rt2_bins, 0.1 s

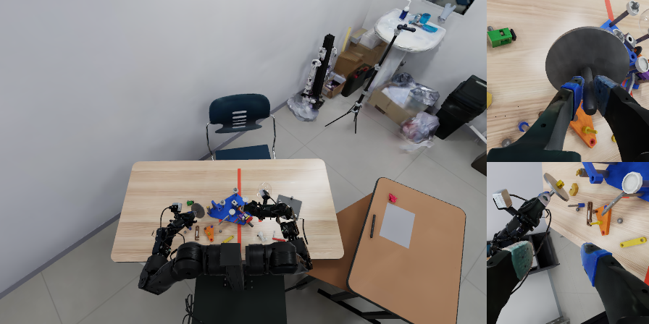R 260 -29 237, 22 85 -48, 1 -49 -87, 41. L 285 223 145, 69 -47 -55, -20 -85 48, 10. Camera -172 -30 1359, 53 0 -85, -1 -100 -1

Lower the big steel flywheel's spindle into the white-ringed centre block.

0 129 138 124 134 134 129 147 125 122 131 123 116 124 255
